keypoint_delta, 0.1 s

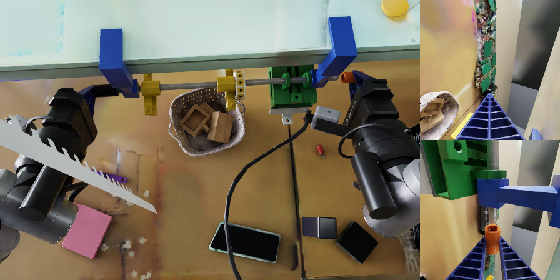R 291 589 274, -4 49 87, -2 -87 49, 22. L -243 598 257, 3 50 87, -3 -87 50, 0. Camera 924, 0 97 24, 100 0 0

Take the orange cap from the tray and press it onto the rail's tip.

R498499500499481510499519489 L503499500501498500500498500
